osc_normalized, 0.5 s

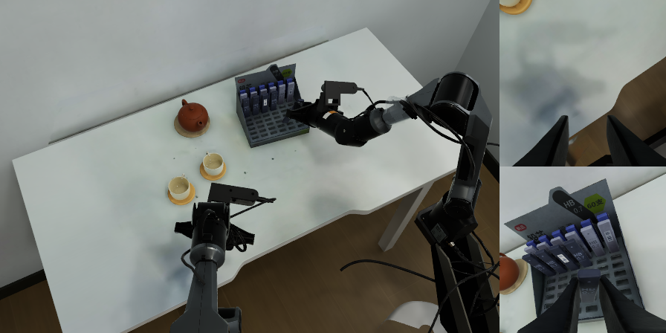R 422 -136 133, 87 5 -48, -15 -91 -38, 17. L 171 230 149, 25 -8 -97, -57 -82 -7, 31. Camera -250 365 1123, 48 -25 -84, -46 -89 0

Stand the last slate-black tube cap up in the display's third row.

[0.166, -0.052, -0.049, -0.245, -0.189, -0.079, 0.96, 0.000, 0.000, 0.000, 0.000, 0.000, 0.000, 0.38]
